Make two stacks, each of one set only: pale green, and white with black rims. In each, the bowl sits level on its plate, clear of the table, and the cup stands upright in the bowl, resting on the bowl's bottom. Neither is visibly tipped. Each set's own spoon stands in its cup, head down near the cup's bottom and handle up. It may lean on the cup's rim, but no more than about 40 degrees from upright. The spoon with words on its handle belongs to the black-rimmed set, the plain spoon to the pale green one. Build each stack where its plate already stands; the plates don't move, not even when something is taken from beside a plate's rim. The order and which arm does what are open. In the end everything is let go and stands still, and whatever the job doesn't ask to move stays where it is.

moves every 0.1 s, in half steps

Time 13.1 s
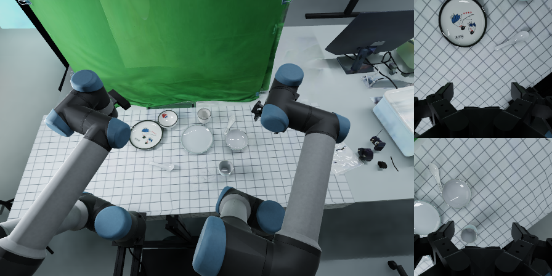C562 R564691365501600502577500437085 L414695358497600498576501435085

R500514500500500500460
R500528500500500500460
R498566503500500500460
R495594506500500500467
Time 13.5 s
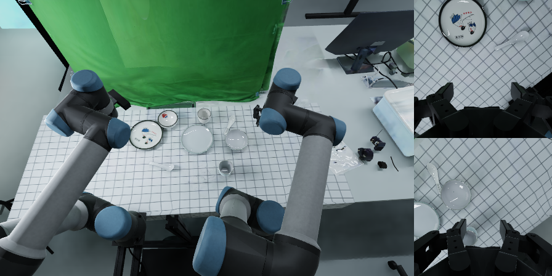C562 R564698366501600502577500437046 L414695358497600498576501435085

R488628516502502504483
R485638524506502509492
R479644532511504518500
R478638533517506525500
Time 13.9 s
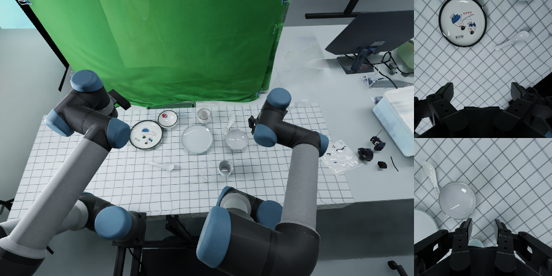C562 R562722371495600508576509436034 L414695358497600498576501435085

R479638529520508530500
R483638523520508530500
R489626512517506525500
R491612506515506521500
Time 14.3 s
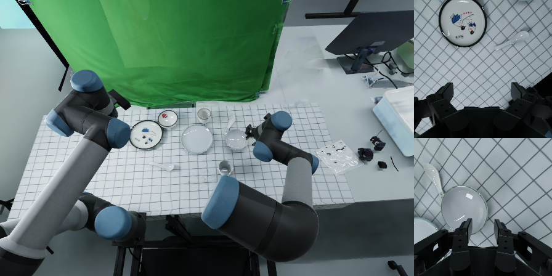C562 R559746375479595521570530435034 L414695358497600498576501435085

R496578499509504512500
R495556496504502508500
R498526496
R496514495
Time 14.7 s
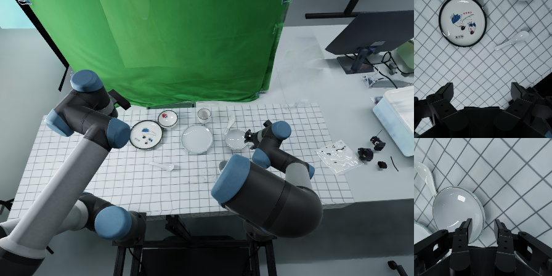C562 R559754376475594525567535435034 L414695358497600498576501435085

R498504496
R496504495
R498504496
R498504496
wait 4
R493510500
R487522501
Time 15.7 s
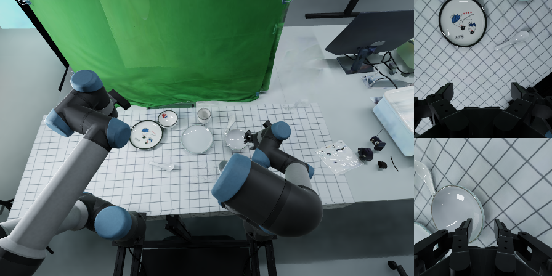C562 R559755375475594524567535435034 L414695358497600498576501435085

R482538504
R484544508
R487538511
R491528508
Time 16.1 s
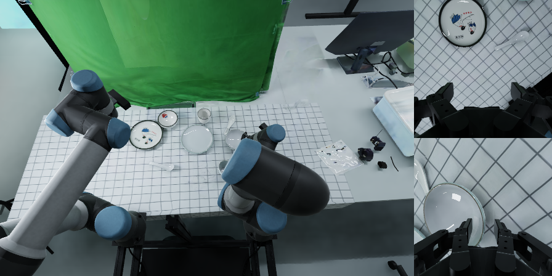C562 R556763377474594524567535435034 L414695358497600498576501435085

R495516504500500500466
R497512500500500500466
R500506500500500500469
R500504500500500500484
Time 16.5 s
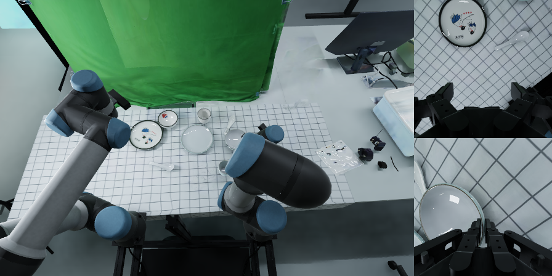C562 R555764377474594524567535435006 L414695358497600498576501435085

R500500500500500500494
R500500500500500500494
R498490499500500500494
R500480500
R480466503
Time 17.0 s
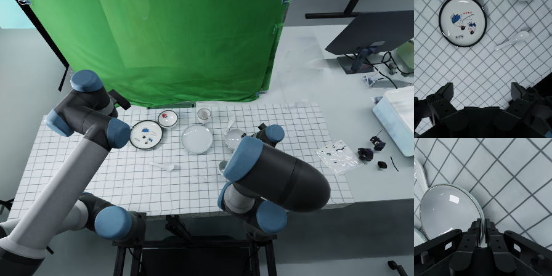C562 R555763377474594524567535435006 L414695358497600498576501435085

R464458506
R422458508
R398462510
R367470512
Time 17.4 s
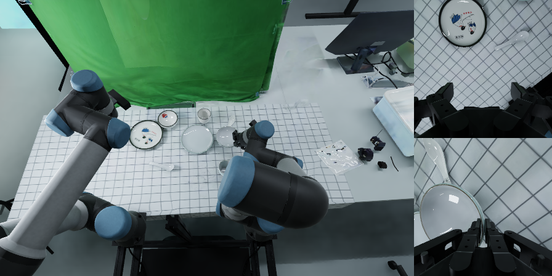C562 R543757377474594524567535435006 L414695358497600498576501435085

R356470513
R349480513
R353488514
R377506512
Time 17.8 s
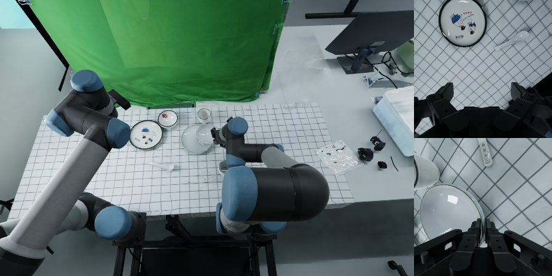C562 R516753379474594524567535435006 L414695358497600498576501435085

R403518511
R442532507
R467536508
R489530505
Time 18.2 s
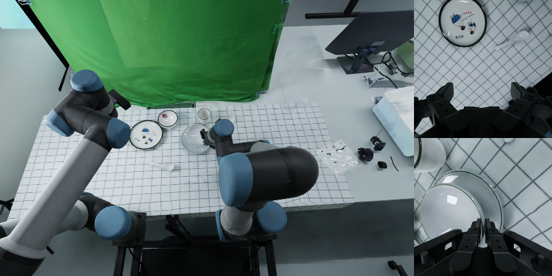C562 R503759380474594524567535435006 L414695358497600498576501435085

R495522504
R499512502
R499508502
R500504500500502500524
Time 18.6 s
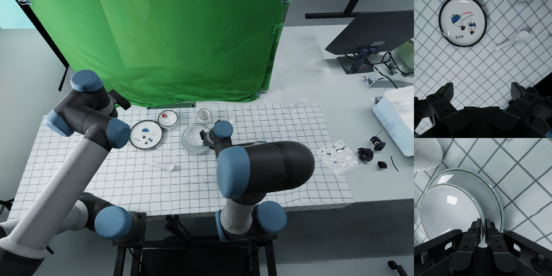C562 R503762380474594524567535435006 L414695358497600498576501435085

R499502502500502500524
R499500502500502500524
R499500502503500500511
hold
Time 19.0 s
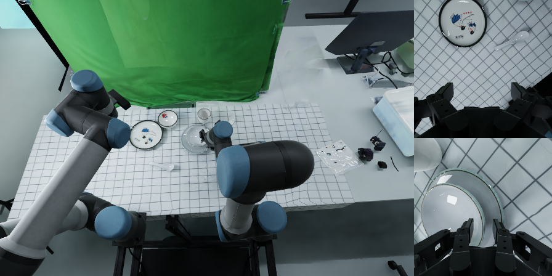C562 R503762381475593525567536434030 L414695358497600498576501435085

hold
hold
hold
R503490500
R505482496
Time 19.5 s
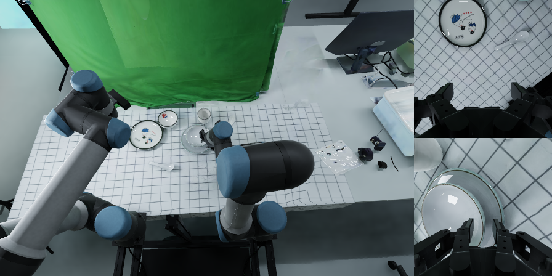C562 R503762380475593525567536435030 L414695358497600498576501435085

R511462488498500499500
R515450483
R529448464493500492540
R541456448490500490540
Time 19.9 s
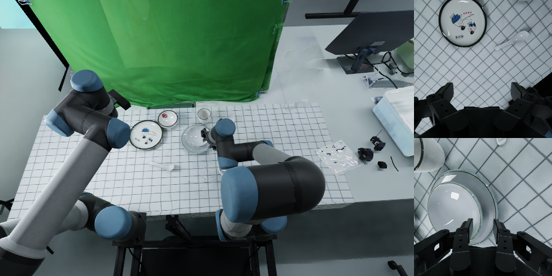C562 R506754376477595522568532434038 L414695358497600498576501435085

R558466421483500483540
R566470407480500480540
R573476397478500476527
R574480396478500476514
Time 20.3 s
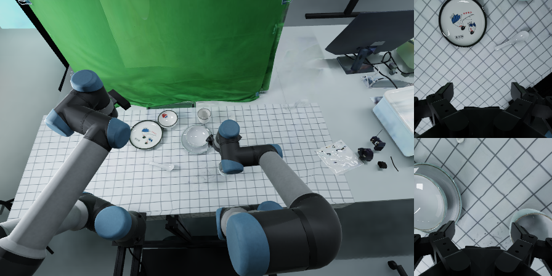C562 R518748359490599509571514431084 L414695358497600498576501435085

R567490405481500479500
R558498418485500484500
R539510447490500490500
R524514468495500494500
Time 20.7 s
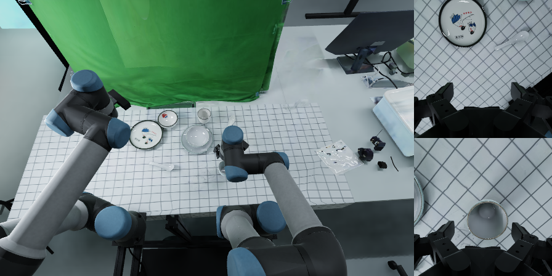C562 R528748346499600500571501430085 L414695358497600498576501435085

R509512487
R505506494
hold
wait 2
R500512500
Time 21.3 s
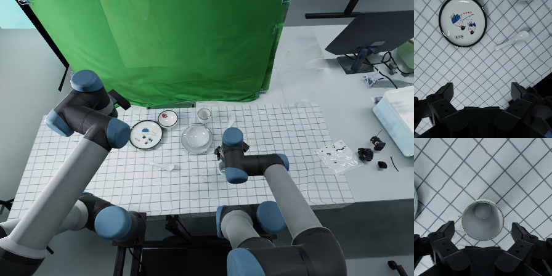C562 R528749344500600500571500430085 L414695358497600498576501435085

R498524499
R498538499
R498544499
R498538499
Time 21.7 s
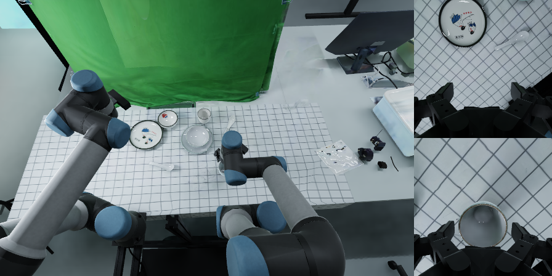C562 R528756345500600500571500430085 L414695358497600498576501435085

R498530499
R500516500
R500512500
R500504500499500502460
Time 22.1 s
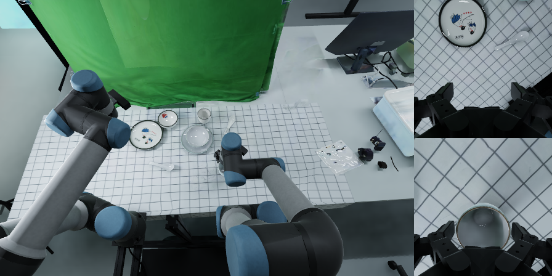C562 R528759345500600500571500430085 L414695358497600498576501435085

R500504497499500502460
R500502497500500500460
R498502499500500500460
R500500500500500500460
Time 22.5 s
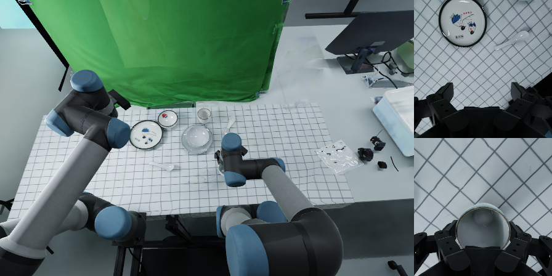C562 R528759344500600500571500430071 L414695358497600498576501435085

R500500500500500500460
hold
R500490500
R500480500
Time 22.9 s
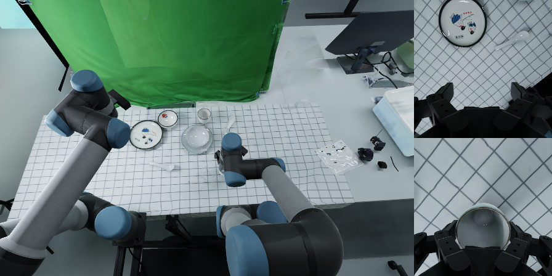C562 R528759344500600500571500430071 L414695358497600498576501435085

R488460516
R475448534
R449444569
R431448591
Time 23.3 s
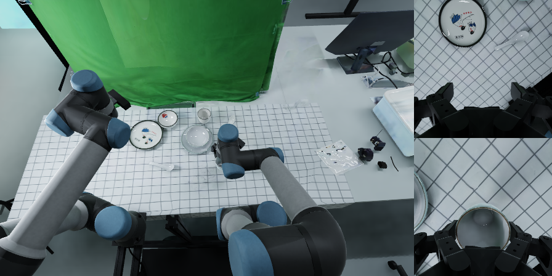C562 R522750352500600500571500430071 L414695358497600498576501435085

R413456612
R408458619
R404464623
R404468623
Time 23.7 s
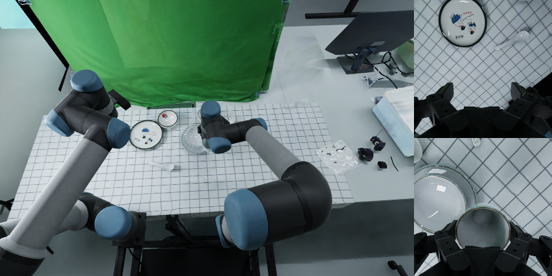C562 R506743373500600500571500430071 L414695358497600498576501435085

R414478610
R424486600
R450498568
R467508545
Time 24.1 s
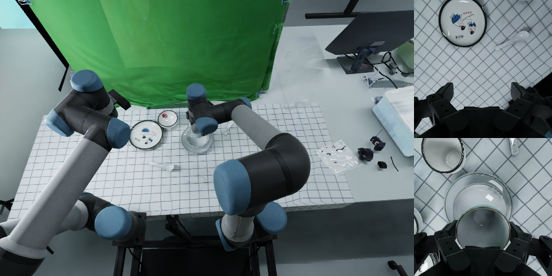C562 R494741389500600500571500430071 L414695358497600498576501435085

R487508515
R493502510
R499496502
R498496503
R498496503
R498498503
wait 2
R500508500499498502490
R503518500
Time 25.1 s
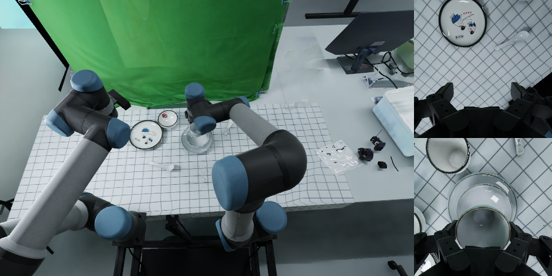C562 R492742391500600500572500430071 L414695358497600498576501435085

R503538500
R501552498
R501554498
R502544497
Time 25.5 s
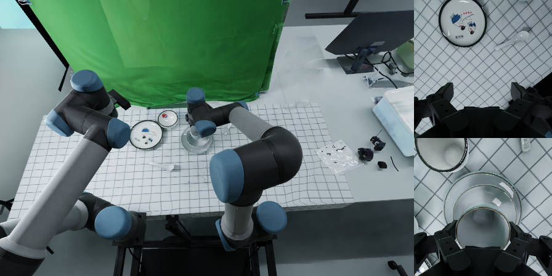C562 R492749391499600500572500431071 L414695358497600498576501435085

R502532497
R502526497
R501516498
R501512498
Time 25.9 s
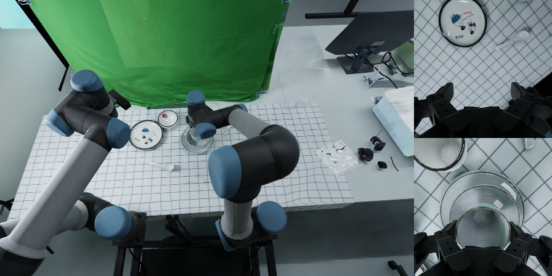C562 R492754391499600500572500431071 L414695358497600498576501435085

R501508498500500500514
R501506498500500500514
R502504497500500500514
R502504497498500499509
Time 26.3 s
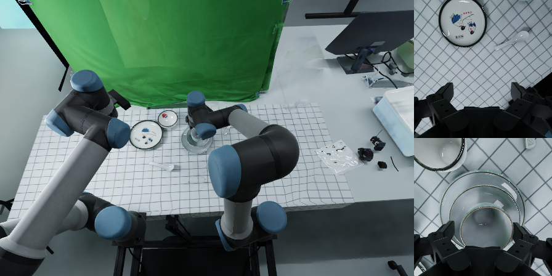C562 R492754391499600500572501431085 L414695358497600498576501435085

R502504497
R501502498
hold
hold
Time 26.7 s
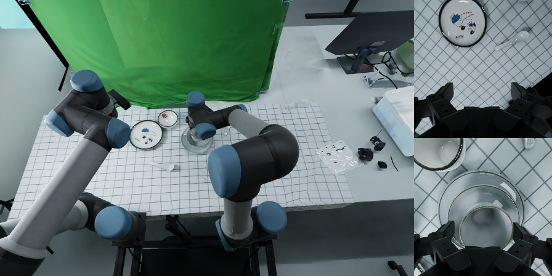C562 R493755391500600500572500431085 L414695358497600498576501435085

R500490500 L502512501500500500460
R498480499 L503524502502502501460
R504460501 L515554516503506502460
R510446503503500500500 L527574530505508504464
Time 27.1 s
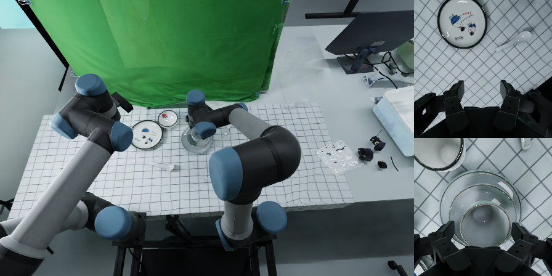C562 R493752390500600499572499431085 L414700359496600499576502435055

R542444506505496496460 L552588558506512505479
R570452507509494494460 L567586574508514506490
R607462509512492491460 L582578590510516507500
R626468511513492489475 L584570592510516507500
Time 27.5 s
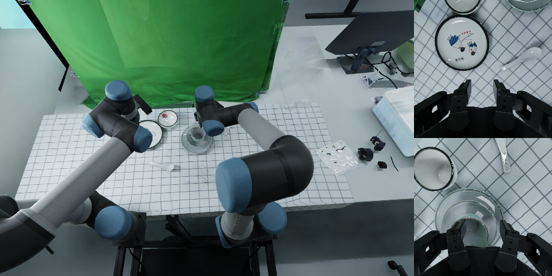C562 R504743391503600504574500433051 L425715371493600504570508429034

R641474511515488486491 L589560595510518507500
R643478511518486486500 L591556596510518507500
R643482511519486484500 L591558596511518505500
R643484511521486485500 L589564595512518507500
